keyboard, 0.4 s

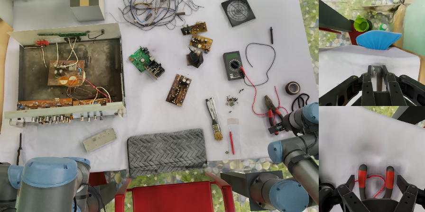R 548 1212 146, 2 100 -5, -93 0 -36, 88. L -612 1203 -47, 0 100 -1, -100 0 -8, 25. Camera 1222, 0 98 20, 100 0 0

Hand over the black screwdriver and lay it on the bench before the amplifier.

R> x40 L> z24
